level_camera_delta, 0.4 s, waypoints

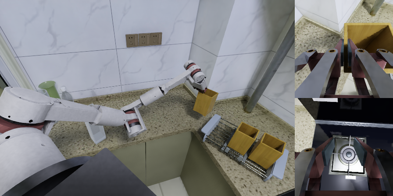R 777 492 70, 53 83 18, 32 0 -95, 40. L 337 491 713, 49 75 45, 68 -1 -73, 6. Base. Head 41 37. Camera 728, 0 60 80, 100 0 0

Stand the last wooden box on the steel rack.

R500500500500500500501 L575517370507497495494 B500500500
